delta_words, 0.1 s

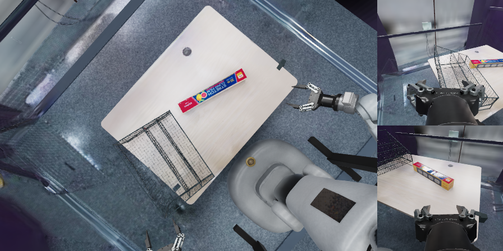R 436 1043 173, -74 62 26, 32 -1 95, 77. L -108 881 -321, -35 57 74, 91 1 42, 101. Camera 1168, 0 100 4, 100 0 0

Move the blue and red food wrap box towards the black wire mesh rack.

R left 65 down 8 away 9 tipaway 2 ccw 10 tipright 4 close 1
